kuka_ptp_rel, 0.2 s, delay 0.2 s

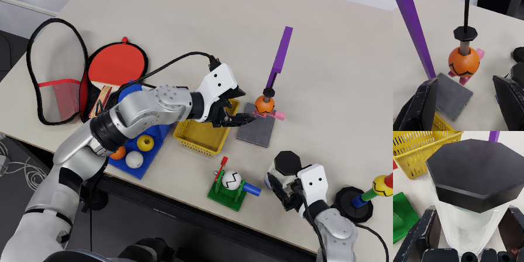R joints -27 -43 20 21 33 14 42, 373 -117 57, 60 72 -36, 77 -64 -1, 50. L joints -66 35 -34 18 -56 47 -13, 418 0 175, 62 -68 -38, -74 -68 1, 54. Camera 74 -59 687, 43 21 -88, 44 -90 0

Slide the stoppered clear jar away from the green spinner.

R: PTP_REL {A1 -0.22, A2 0.39, A3 -1.76, A4 -1.09, A5 0.56, A6 3.61, A7 -5.83}
R: GRIP(43.2)
L: GRIP(53.7)
